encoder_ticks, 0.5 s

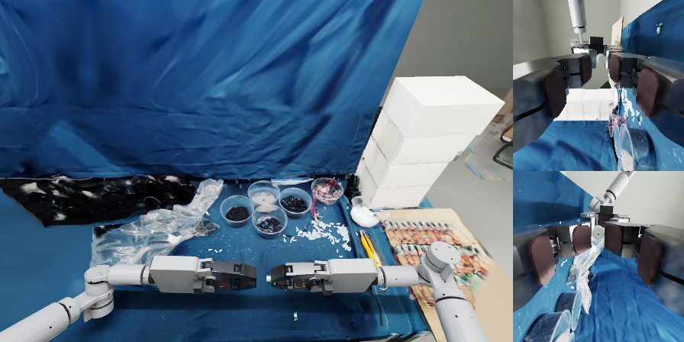R joints 109 -94 103 68 76 -100 -7, 354 -59 143, 0 100 -7, 0 7 100, 19. L joints -87 -75 121 -67 63 -69 34, 352 -8 149, 0 -100 -1, 1 1 -100, 37. Torso joints 362. Base. Camera 58 1 864, 72 -1 -70, 1 -100 2
3290,975,3223,2816,2917,909,1963,19,1057,1199,3429,1289,2763,1268,2436,37,362,0,0,2048

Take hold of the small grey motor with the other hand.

3294,981,3217,2787,2945,914,1943,18,1056,1195,3432,1289,2765,1272,2436,36,362,0,0,2048
